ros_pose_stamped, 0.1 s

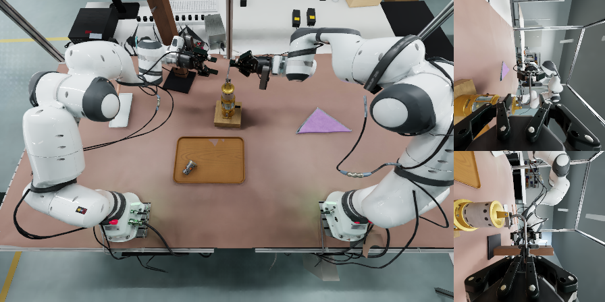R 610 -4 310, 17 98 -3, 1 3 100, 5. L 601 73 299, -30 -95 0, 0 1 100, 68. Camera -53 17 935, 35 1 -94, -1 -100 -1
right_pose: {position: {x: 0.6101, y: -0.0039, z: 0.3105}, orientation: {x: 0.064, y: 0.716, z: 0.693, w: 0.057}}
right_gripper: {position: 0.0054}
left_pose: {position: {x: 0.6012, y: 0.0728, z: 0.2991}, orientation: {x: 0.698, y: -0.108, z: -0.104, w: 0.701}}
left_gripper: {position: 0.0677}

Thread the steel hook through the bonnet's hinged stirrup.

right_pose: {position: {x: 0.6100, y: -0.0040, z: 0.3104}, orientation: {x: 0.064, y: 0.716, z: 0.692, w: 0.056}}
right_gripper: {position: 0.0000}
left_pose: {position: {x: 0.6011, y: 0.0729, z: 0.2991}, orientation: {x: 0.698, y: -0.108, z: -0.105, w: 0.701}}
left_gripper: {position: 0.0681}
